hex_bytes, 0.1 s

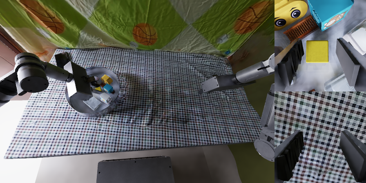R 394 482 269, -4 98 21, 99 0 16, 44. L -172 538 291, 46 87 19, 39 -1 -92, 40. Camera 580, 7 88 47, 100 -7 0

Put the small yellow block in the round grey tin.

8008008008008008008EA8258007BE80080080098B
